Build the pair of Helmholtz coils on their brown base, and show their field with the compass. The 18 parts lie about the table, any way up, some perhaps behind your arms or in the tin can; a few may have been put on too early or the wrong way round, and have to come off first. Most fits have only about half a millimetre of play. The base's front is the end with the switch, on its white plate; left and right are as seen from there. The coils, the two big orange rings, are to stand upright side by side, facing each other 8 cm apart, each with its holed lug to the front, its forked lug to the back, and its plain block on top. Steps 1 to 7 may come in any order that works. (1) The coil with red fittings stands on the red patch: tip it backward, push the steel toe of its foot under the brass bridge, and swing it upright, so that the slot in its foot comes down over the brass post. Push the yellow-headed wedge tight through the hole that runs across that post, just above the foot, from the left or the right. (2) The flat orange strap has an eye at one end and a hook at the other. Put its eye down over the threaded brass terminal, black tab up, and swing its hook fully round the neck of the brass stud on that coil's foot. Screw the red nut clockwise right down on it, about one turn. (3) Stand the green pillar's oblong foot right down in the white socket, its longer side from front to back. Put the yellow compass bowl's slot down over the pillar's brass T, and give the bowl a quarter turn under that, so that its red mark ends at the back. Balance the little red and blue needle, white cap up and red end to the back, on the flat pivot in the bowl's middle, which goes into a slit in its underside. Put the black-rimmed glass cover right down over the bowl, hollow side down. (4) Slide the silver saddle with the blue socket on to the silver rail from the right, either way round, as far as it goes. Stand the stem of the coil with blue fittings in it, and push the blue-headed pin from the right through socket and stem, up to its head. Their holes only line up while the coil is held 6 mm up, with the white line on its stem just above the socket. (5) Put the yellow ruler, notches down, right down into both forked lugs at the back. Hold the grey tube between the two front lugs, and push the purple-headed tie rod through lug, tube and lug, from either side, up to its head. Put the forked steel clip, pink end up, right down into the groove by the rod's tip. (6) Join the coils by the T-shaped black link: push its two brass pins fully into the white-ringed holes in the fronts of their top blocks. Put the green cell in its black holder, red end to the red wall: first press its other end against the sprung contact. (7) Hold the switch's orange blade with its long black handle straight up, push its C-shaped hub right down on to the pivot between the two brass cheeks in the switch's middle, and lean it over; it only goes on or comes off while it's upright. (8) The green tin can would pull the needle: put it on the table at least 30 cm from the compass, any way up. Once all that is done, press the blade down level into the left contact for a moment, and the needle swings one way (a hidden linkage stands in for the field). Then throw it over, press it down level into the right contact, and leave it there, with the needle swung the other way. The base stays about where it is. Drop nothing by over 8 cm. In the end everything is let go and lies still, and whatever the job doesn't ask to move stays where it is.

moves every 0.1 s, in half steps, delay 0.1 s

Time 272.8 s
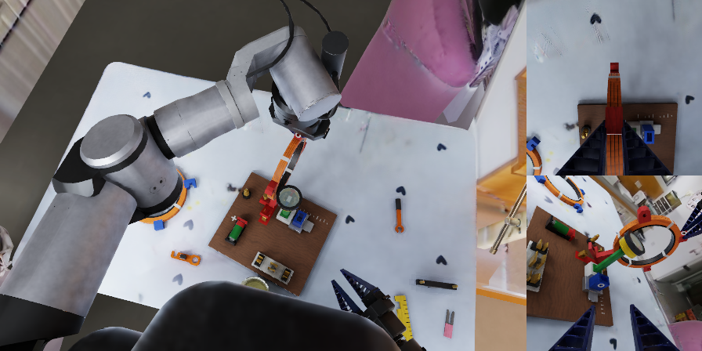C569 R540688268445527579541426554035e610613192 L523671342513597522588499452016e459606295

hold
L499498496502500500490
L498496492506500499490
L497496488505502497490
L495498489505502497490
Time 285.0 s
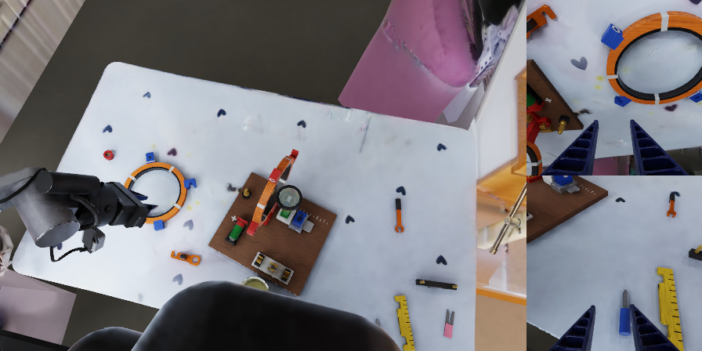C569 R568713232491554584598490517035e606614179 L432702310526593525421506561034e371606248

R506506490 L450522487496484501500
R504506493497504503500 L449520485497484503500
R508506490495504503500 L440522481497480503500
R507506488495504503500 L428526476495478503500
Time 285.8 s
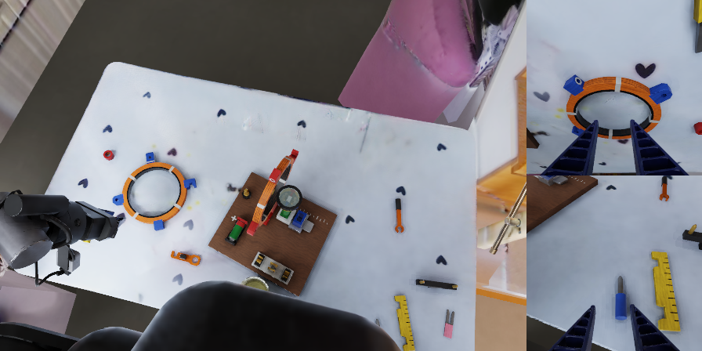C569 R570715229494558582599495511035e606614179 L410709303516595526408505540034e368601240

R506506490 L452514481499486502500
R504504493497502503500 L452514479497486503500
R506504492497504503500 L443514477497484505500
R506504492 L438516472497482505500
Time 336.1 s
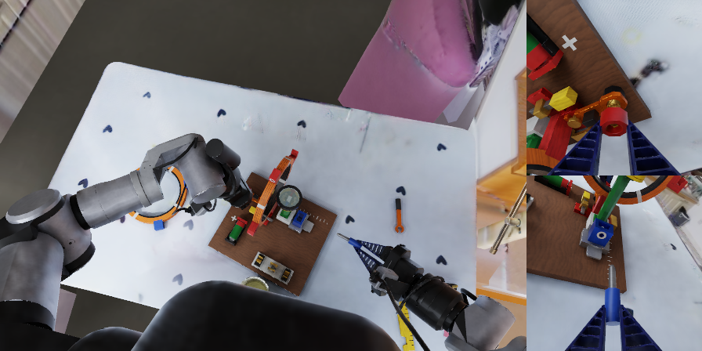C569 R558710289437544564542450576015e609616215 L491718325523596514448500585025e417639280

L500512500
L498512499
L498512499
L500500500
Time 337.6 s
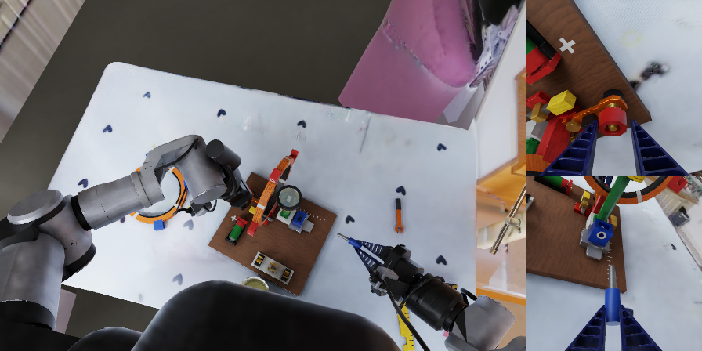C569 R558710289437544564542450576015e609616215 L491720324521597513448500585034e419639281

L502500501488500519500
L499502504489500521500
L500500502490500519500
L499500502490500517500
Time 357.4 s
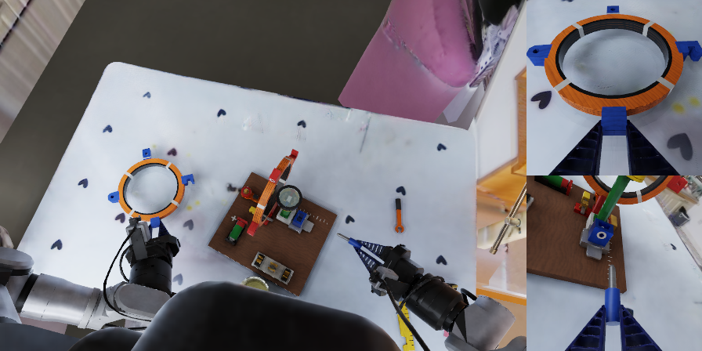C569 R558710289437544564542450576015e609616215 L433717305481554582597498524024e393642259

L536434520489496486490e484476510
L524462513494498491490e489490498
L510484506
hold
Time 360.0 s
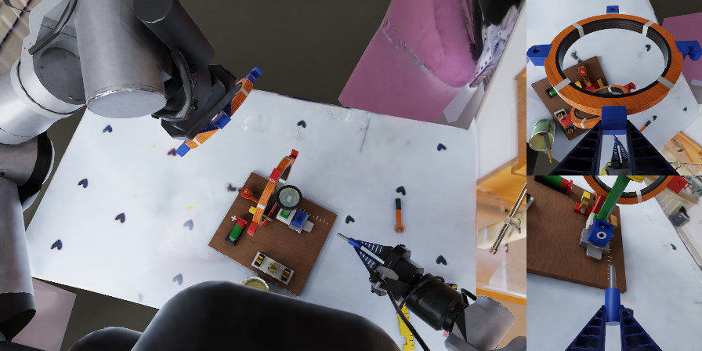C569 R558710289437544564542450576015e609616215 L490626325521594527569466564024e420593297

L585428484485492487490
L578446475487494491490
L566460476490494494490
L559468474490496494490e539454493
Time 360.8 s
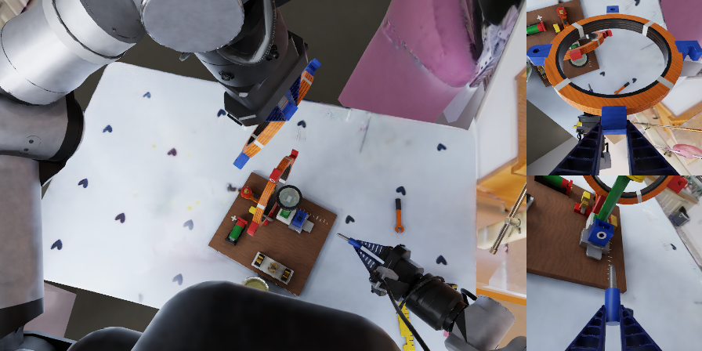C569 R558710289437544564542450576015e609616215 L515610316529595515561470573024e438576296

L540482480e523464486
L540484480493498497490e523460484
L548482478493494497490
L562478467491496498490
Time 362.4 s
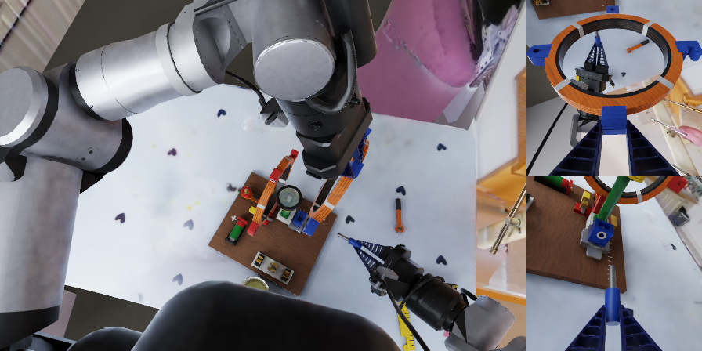C569 R558710289437544564542450576015e609616215 L538630301539591489552488585024e447585297

L497550497491498498490
L499560496489498496490
L493578496487498497490
L497550495491498498490
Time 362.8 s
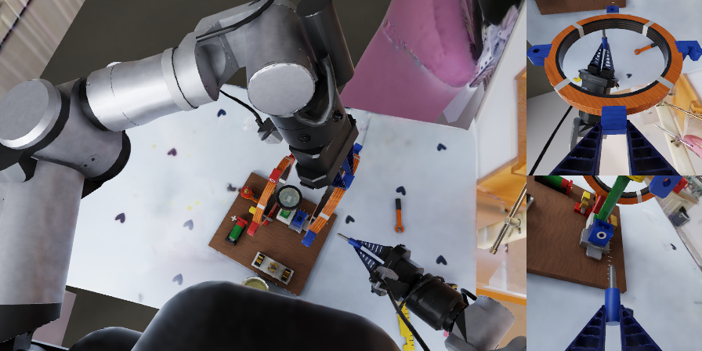C569 R558710289437544564542450576015e609616215 L537641300541589483550493586024e444593299

L489548498491498498490
L486554503491498496490
L481562505489498498490
L488548503491498498490e487542497
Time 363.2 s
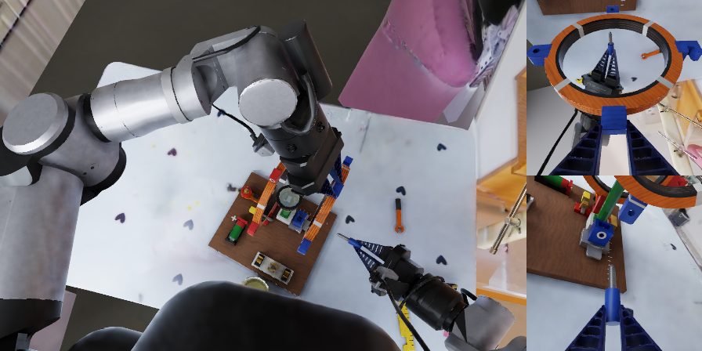C569 R558710289437544564542450576015e609616215 L534652300543587477550498587024e440600299

L483528508e485530497
L478514511
L479508513
L483508508
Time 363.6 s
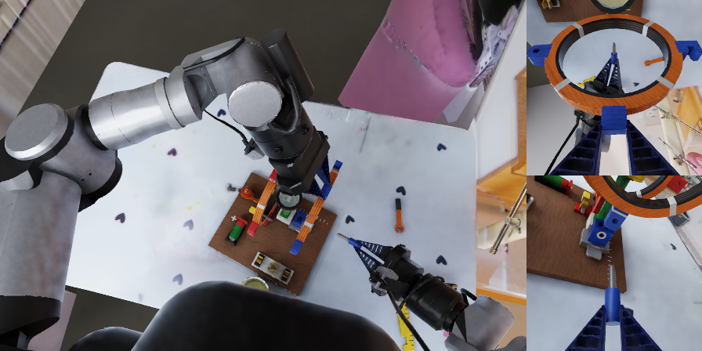C569 R558710289437544564542450576015e609616215 L530656303544587476549500587024e437605299

L487504505
L489504505
L491502504
L492502502
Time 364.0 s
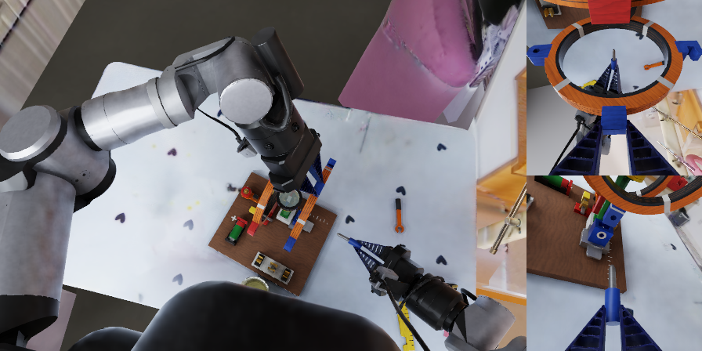C569 R558710289437544564542450576015e609616215 L528657304544587476549500587024e435605299

L493502504
L491504504
L495502503
hold
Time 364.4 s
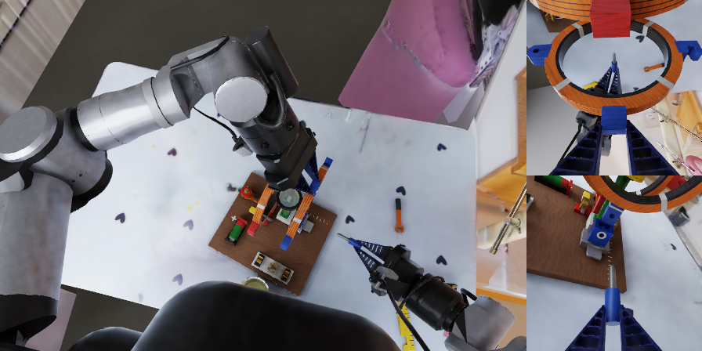C569 R558710289437544564542450576015e609616215 L526658305544587476549499587024e434606299

hold
hold
L500504500
L500508500
L498510500
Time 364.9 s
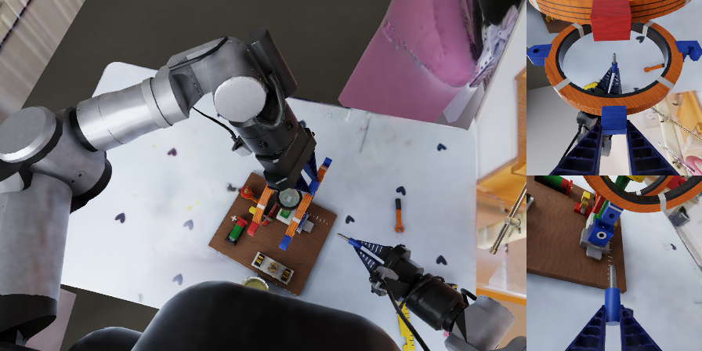C569 R558710289437544564542450576015e609616215 L526658305544587476549500587024e433606299

L499512502
L500512502
L500510500
L500510500
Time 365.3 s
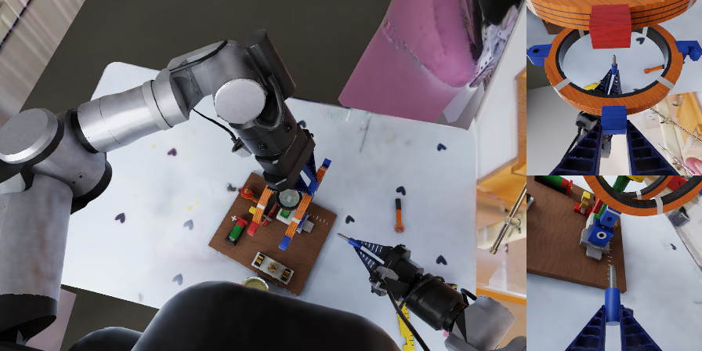C569 R558710289437544564542450576015e609616215 L526660305544586476549500587024e433607298

L500512500
L500512500
L500512500
L500514500
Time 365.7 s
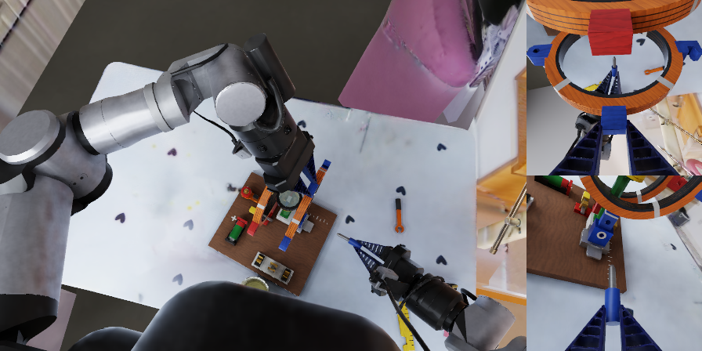C569 R558710289437544564542450576015e609616215 L526662305544587476549500587024e433608298

L500516500
L500512500
L500510500
L500512500
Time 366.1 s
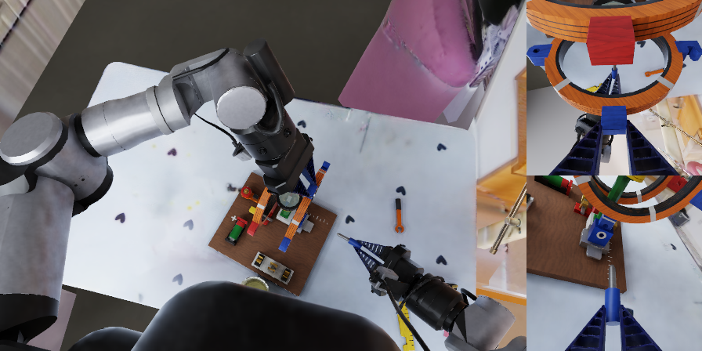C569 R558710289437544564542450576015e609616215 L526664305544587476549500587024e433609298

L500514500
L500512500
L500512500
L500514500
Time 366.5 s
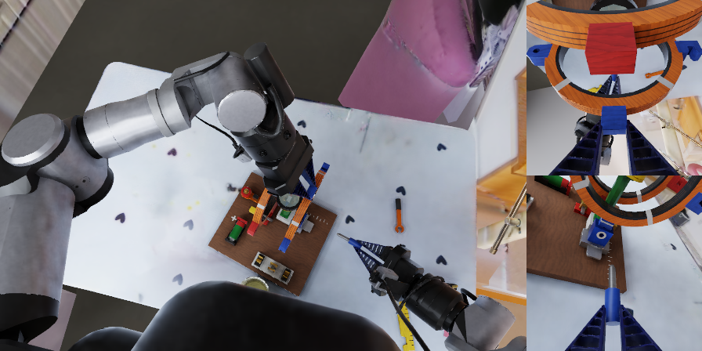C569 R558710289437544564542450576015e609616215 L526666305544587476549500587024e433610298

L500514500
L500510500
L500510500
L500514500
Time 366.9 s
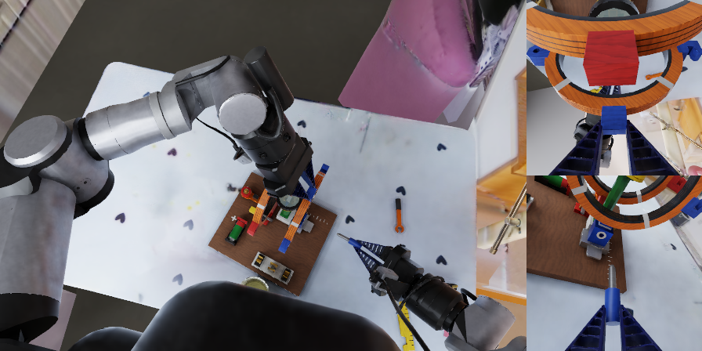C569 R558710289437544564542450576015e609616215 L526667305544587476549500587024e433611298

L498512500
L498510500
L500510500
L500508500
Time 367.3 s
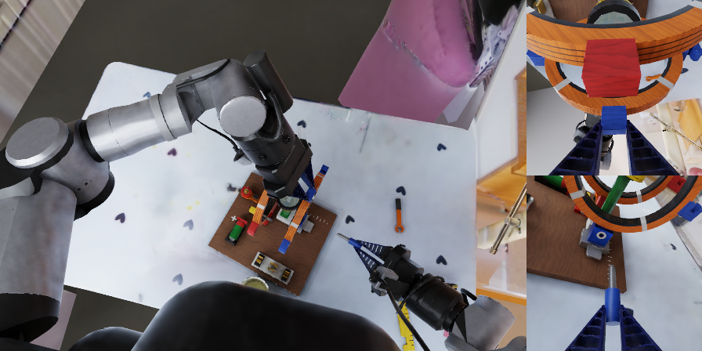C569 R558710289437544564542450576015e609616215 L526669305544586476549500587024e433611298

L500506500
L500500500
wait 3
R480510511 L500498500
R462522521 L498496500
R451524526 L498496500
R460522522 L498496500
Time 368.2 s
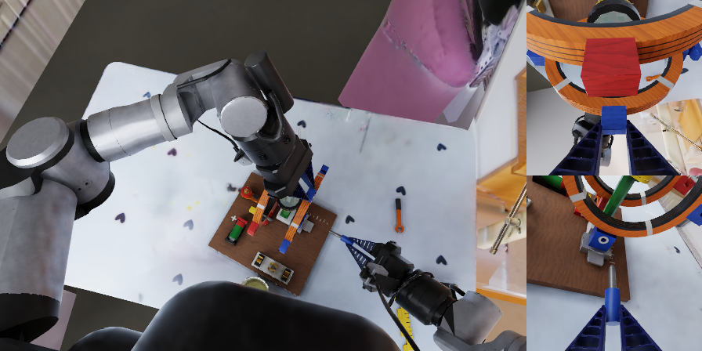C569 R551713292437544564542450576015e607620217 L526669305544587476549500587024e433611298

R467518518 L498494500
R477516514 L500494502
R480512513
R484510510 L500498502
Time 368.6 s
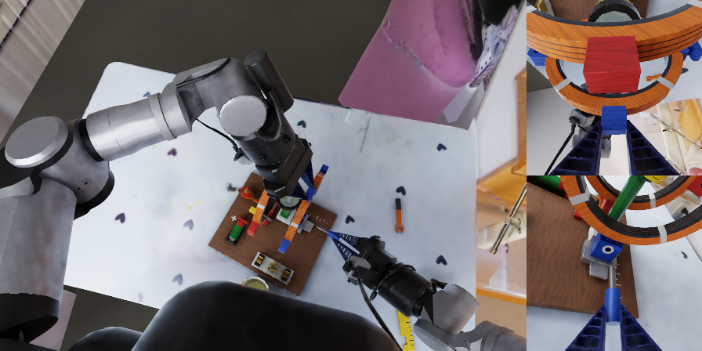C569 R545716295436544564542450576015e605625219 L526668305544587476549500587024e433611298

R487508507 L500498500
R491508506 L500496500
R491508506
R491506504
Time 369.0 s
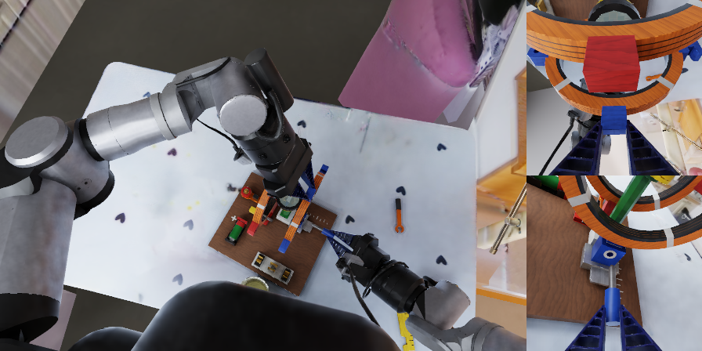C569 R543717297436544564542450576015e604627220 L526668305544587476549500587024e433611298

R493506504
R493506504 L500498500
R495506503 L500498500
hold
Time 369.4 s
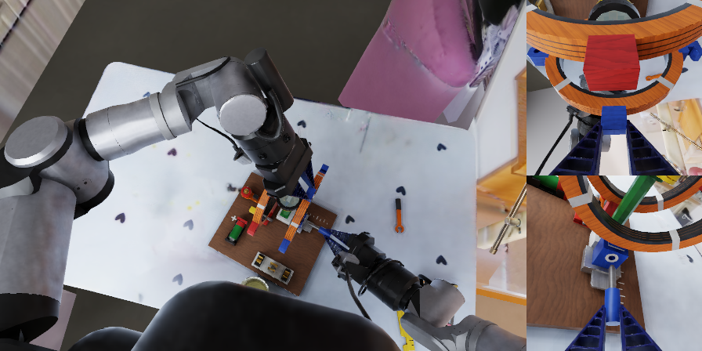C569 R541718298436544564542450576015e603628221 L526668305544587476549500587024e433611298

hold
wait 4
R497500503500498500490
R491500506
R490498509
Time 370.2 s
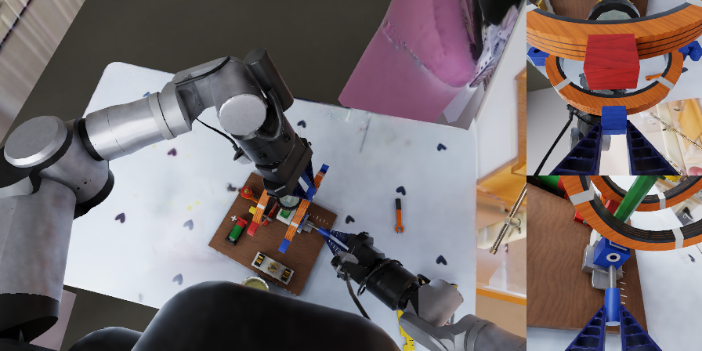C569 R540719298436544563542451576015e602629221 L526668305544587476549500587024e433611298

R492496508
R492496508
R491496506
R491496506
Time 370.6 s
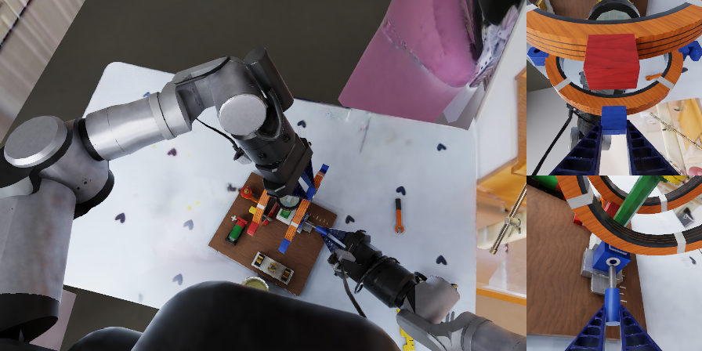C569 R539719299436544563541450576015e602629222 L526668305544587476549500587024e433611298

R491498506
R491498504
R489496505500498502490
R500500500500500500490
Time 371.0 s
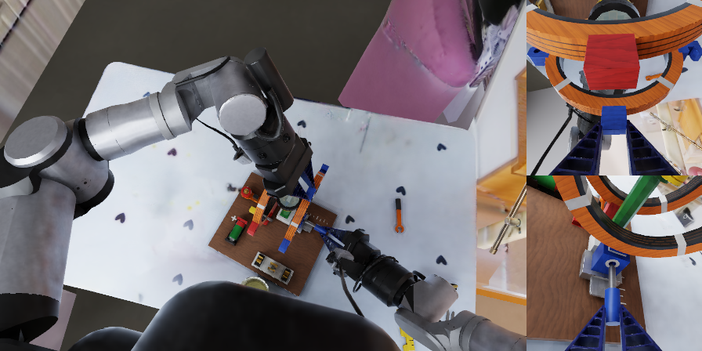C569 R539719299436544563542451576015e602630222 L526668305544587476549500587024e433611298

hold
hold
hold
hold
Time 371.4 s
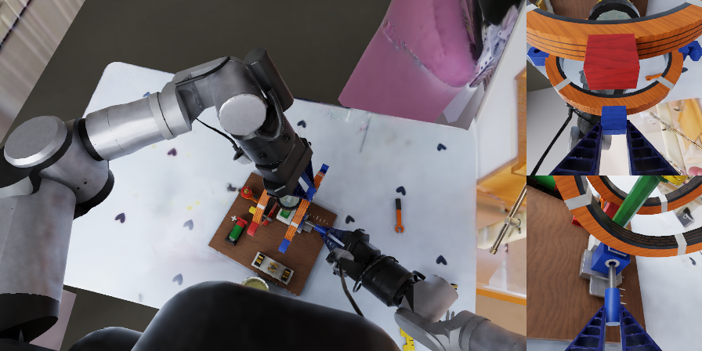C569 R539719299437544563541450576015e602630222 L526668305544587476549500587024e433611298

R498498500500500502490
R498496499
R496498501
R495502503
R495504505
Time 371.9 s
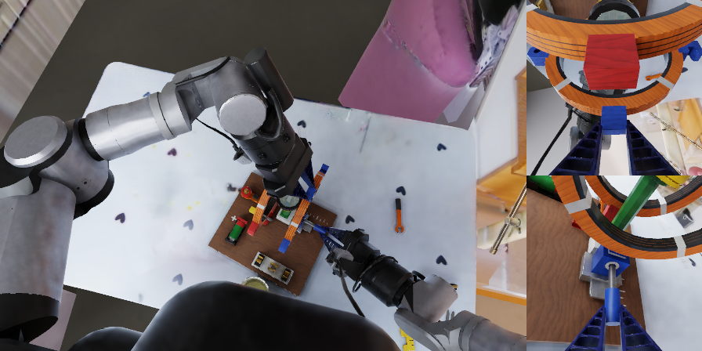C569 R538719300436544563542451576015e601630222 L526668305544587476549500587024e433611298

R495504505
R499502502
R500500500
R502502501
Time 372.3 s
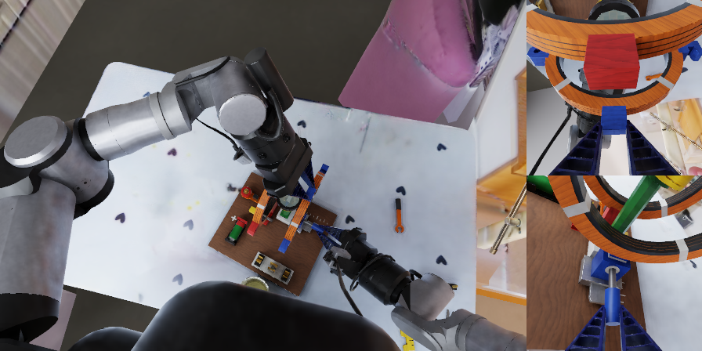C569 R537719300436543563542450576015e601631223 L526668305544587476549500587024e433611298

R499502504
R497504507
R499506506
R503506503
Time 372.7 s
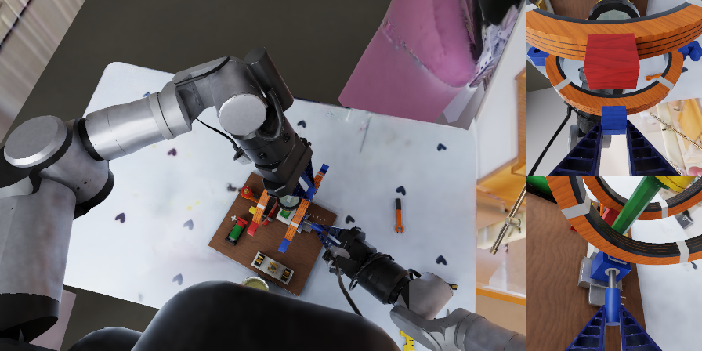C569 R537719301436543564542451576015e601631223 L526667305544587476549500587024e433611298

R504504501
R504502499
R503502497
R500502498
R498502500
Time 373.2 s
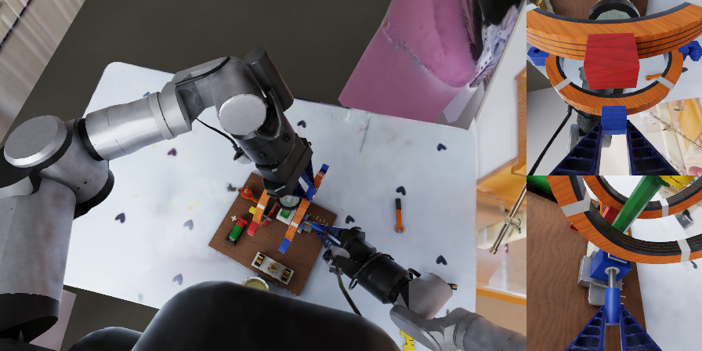C569 R537719301436543564542450576015e600631223 L526667305544587476549500587024e433611298

R497502503
R497502505
R499502504
R502500501
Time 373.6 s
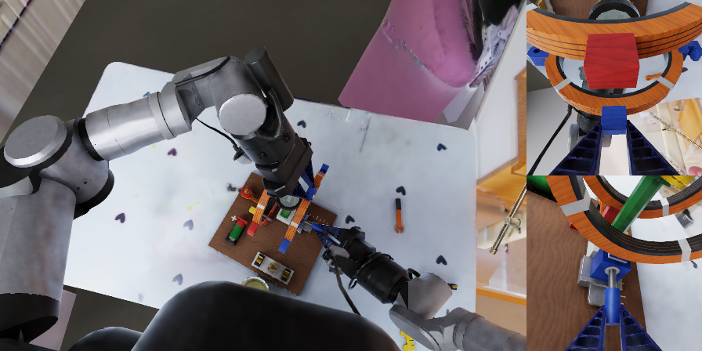C569 R537720301436544564542451576015e600631223 L526667305544587476549500587024e433611298

hold
R502500500
hold
R500500500
R499502502
R495504505
R500500500
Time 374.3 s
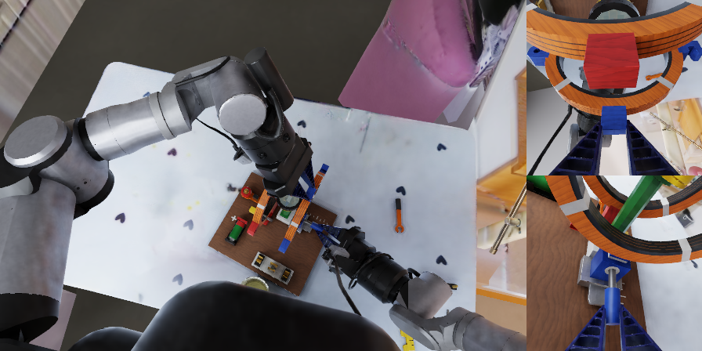C569 R537720301436544564542450576015e600631223 L526667305544587476549500587024e433611298

R500500500
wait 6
R498498499
R498494499
R497492497
R495490495
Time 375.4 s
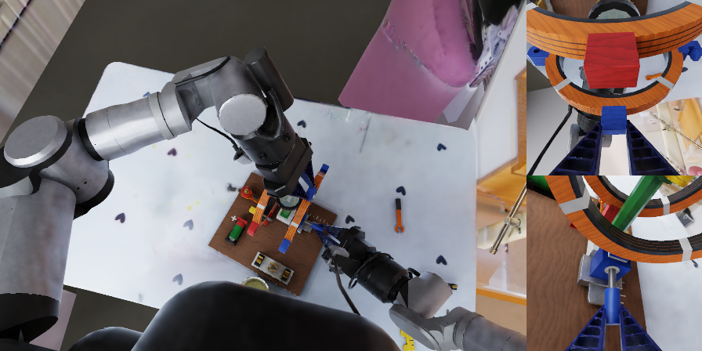C569 R537720301437544563541450576015e600631223 L526667305544587476549500587024e433611298

R500500500
R500500500500500500490
hold
hold
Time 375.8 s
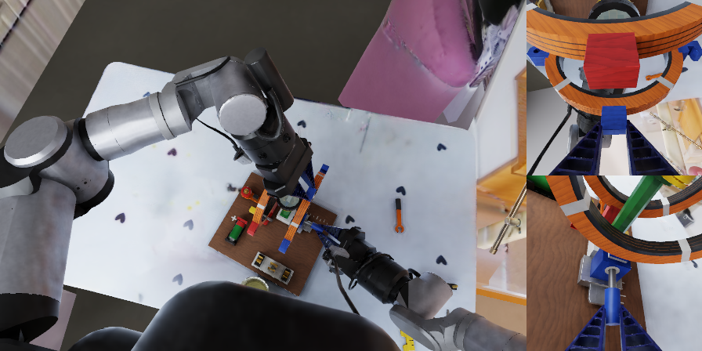C569 R537719301437545563541450576015e601631223 L526667305544587476549500587024e433611298

hold
hold
R496500501 L500500502500500500514
R491500504 L500500502500500500512
R491500504 L500500500500500500510
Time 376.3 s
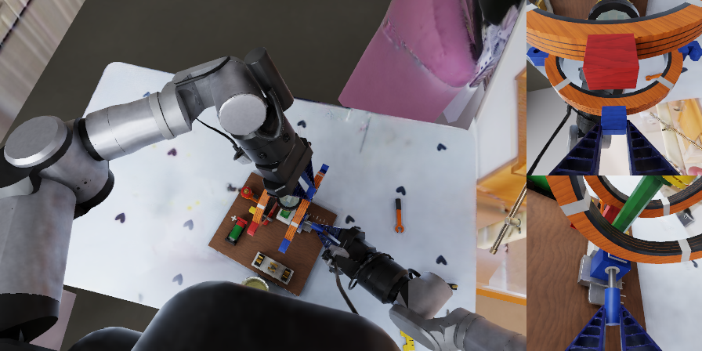C569 R536719301437545563541450576015e601631223 L526668305544587476548499588034e433611298

R490496502
R500500500 L500500500
hold
hold
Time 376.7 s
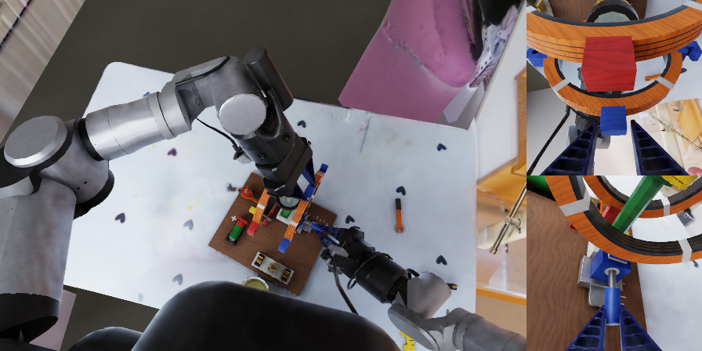C569 R536720301437545563542451576015e601631222 L526668305544587476548499587034e433611298

hold
hold
R500498500
R502496500
R502496500
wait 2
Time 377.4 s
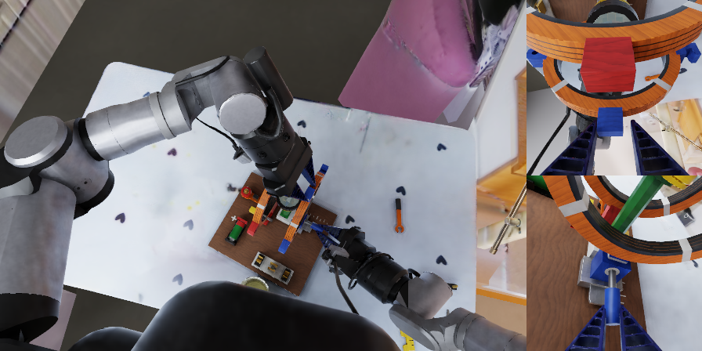C569 R537719301437545563541450576015e601631223 L526668305544587476549500587034e433611298

hold
R495498503
R491498506
R491498506
R491496504
R486492503502498501490
R500500500500500500490
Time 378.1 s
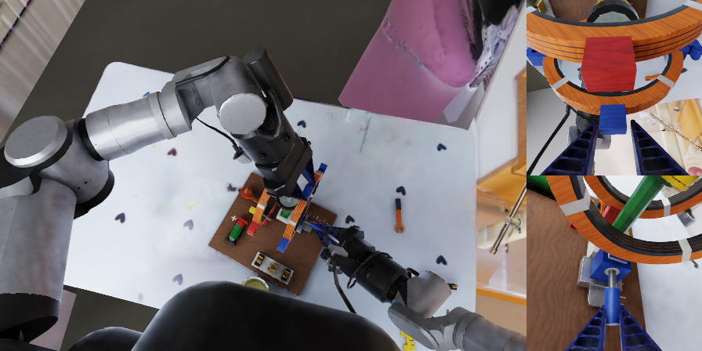C569 R536719301437545563541450576015e601631223 L526668305544587476549500587034e433611298

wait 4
R500500500
R502502500
hold
hold
hold
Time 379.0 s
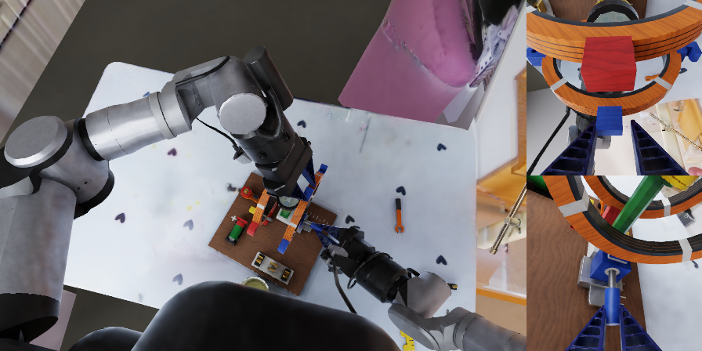C569 R536719301437545563541450576015e601631223 L526668305544587476549500587034e433611298

hold
R496502501
R493502504
R489500505500500502490
R500500500500500500490
R500500500
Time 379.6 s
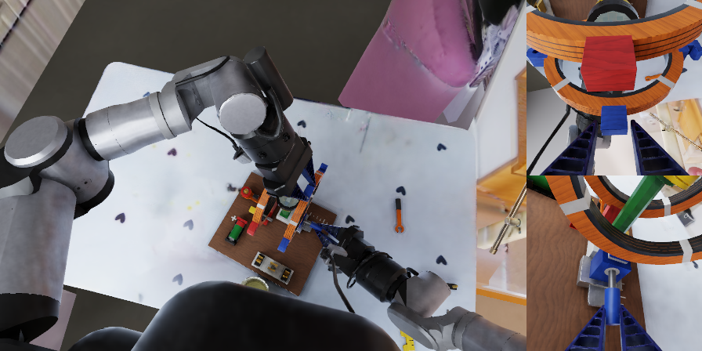C569 R536720302437545563541450576015e600631223 L526668305544587476549500587034e433611298

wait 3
R500496498
R501492496500500502490
R501494496
R500496498
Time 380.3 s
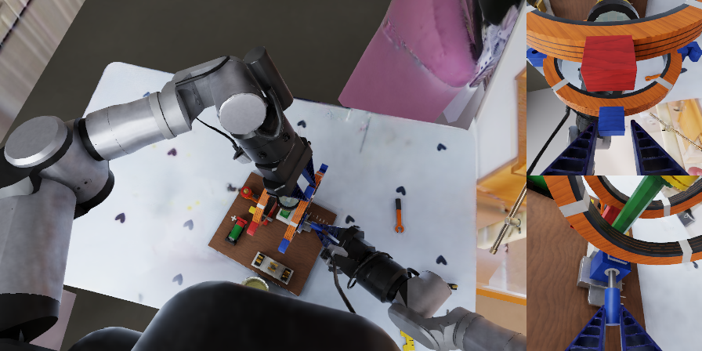C569 R536719301437545563541450576015e601631223 L526668305544587476549500587034e433611298

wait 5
R495498503
R491498506
R489498507
R489498507
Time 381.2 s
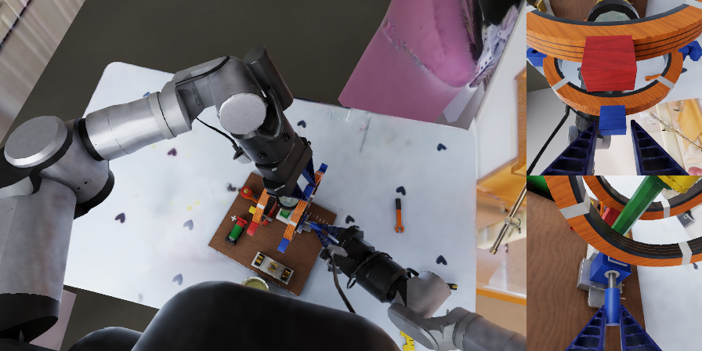C569 R535719302437545563541450576015e601631223 L526668305544587476549500587034e433611298

R489498507
R487500507
R491498504
R500500500
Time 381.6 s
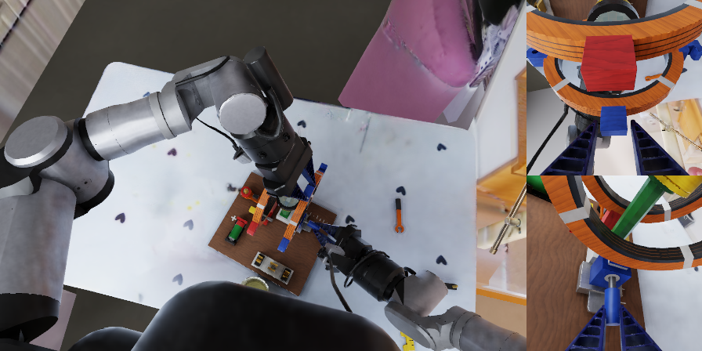C569 R534719302437545563541450576015e600632223 L526668305544587476549500587034e433611298

hold
hold
hold
hold
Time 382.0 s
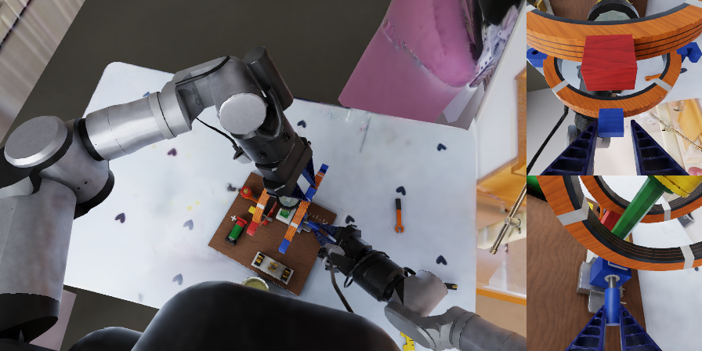C569 R534719302437544563541450576015e600632223 L526668305544587476549500587034e433611298

R502502501
R505502503
R505502503
R505502503
hold
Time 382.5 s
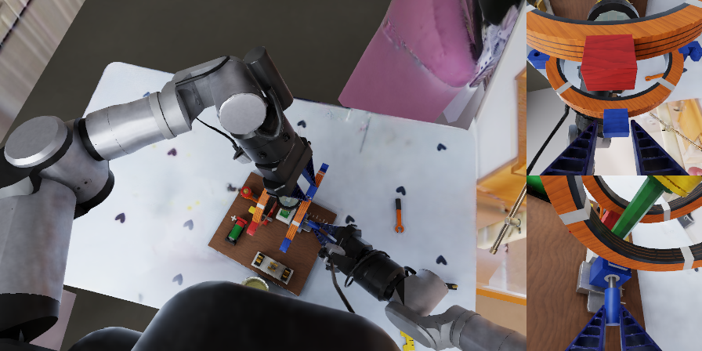C569 R534719302436544563541450576015e600632223 L526668305544587476549500587034e433611298

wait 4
R497502503
R493502506
R489498505
R500500500
